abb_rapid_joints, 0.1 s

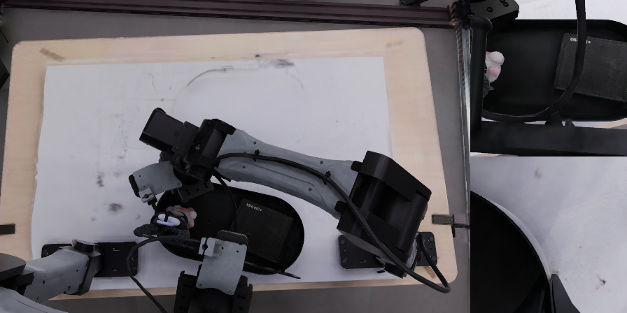R joints 64 118 88 -44 -23 -47, 142 124 67, -23 41 -88, 91 42 -4, 5. L joints -107 92 85 -87 -29 -95, -1 32 194, 47 -9 -88, -22 -98 -1, 10. Camera 60 6 799, 19 -1 -98, -3 -100 0
T_ROB_R: MoveAbsJ [63.7,117.8,88.2,-43.6,-22.8,-47.5], vmax, fine, tool0;
T_ROB_R: g_MoveTo 4.8;
T_ROB_L: MoveAbsJ [-106.7,91.6,85.0,-86.5,-28.6,-94.8], vmax, fine, tool0;
T_ROB_L: g_MoveTo 10.3;

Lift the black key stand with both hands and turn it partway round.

T_ROB_R: MoveAbsJ [63.4,116.7,89.1,-44.3,-21.5,-47.1], vmax, fine, tool0;
T_ROB_R: g_MoveTo 0.0;
T_ROB_L: MoveAbsJ [-106.8,91.7,85.4,-86.7,-30.9,-95.1], vmax, fine, tool0;
T_ROB_L: g_MoveTo 0.0;
